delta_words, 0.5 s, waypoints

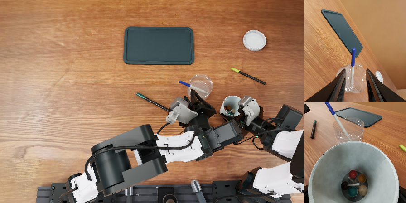R 263 841 259, -60 46 66, 74 1 67, 63. L 119 773 283, -17 29 94, 56 -76 33, 34. Camera 881, 0 95 32, 100 0 0

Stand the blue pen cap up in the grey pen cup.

R right 0 tipaway 0 close 41 L left 29 down 4 away 27 cw 17 open 1
